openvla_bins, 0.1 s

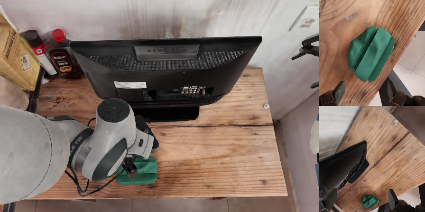R 384 -90 661, -44 26 86, 57 82 4, 89. L -114 191 821, -4 52 85, 51 75 -43, 77. Camera 975, 0 -40 -92

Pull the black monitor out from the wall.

123 118 141 113 118 149 255 118 120 117 120 119 102 218
